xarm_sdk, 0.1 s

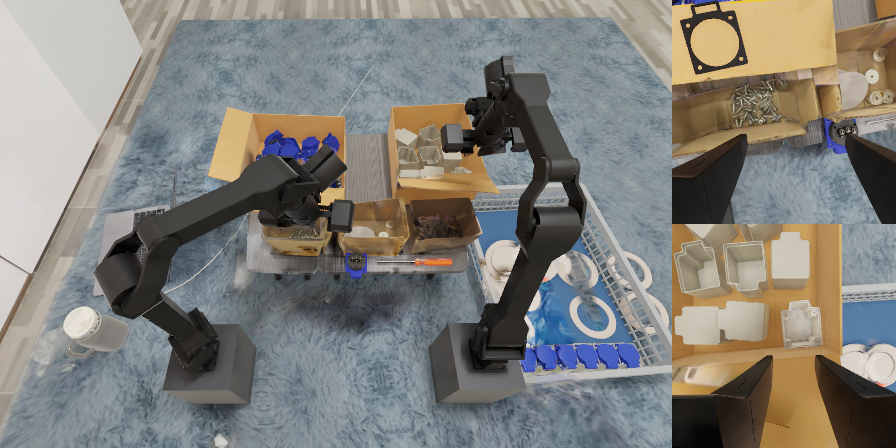R 425 -314 184, 30 0 -95, 0 -100 0, 29. L 239 65 166, 33 -14 -93, -17 -98 9, 70. Camera -197 15 822, 55 0 -84, 0 -100 0
right.set_servo_cartesian([424.6, -313.5, 183.5, 179.7, -17.6, 0.1])
right.set_gripper_position(288)
left.set_servo_cartesian([238.7, 64.7, 166.1, 174.4, -20.7, -7.7])
left.set_gripper_position(689)

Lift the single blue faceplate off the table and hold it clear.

right.set_servo_cartesian([435.5, -323.4, 178.7, 179.3, -17.9, 0.2])
right.set_gripper_position(297)
left.set_servo_cartesian([233.6, 52.0, 161.0, 175.1, -19.7, -8.1])
left.set_gripper_position(690)
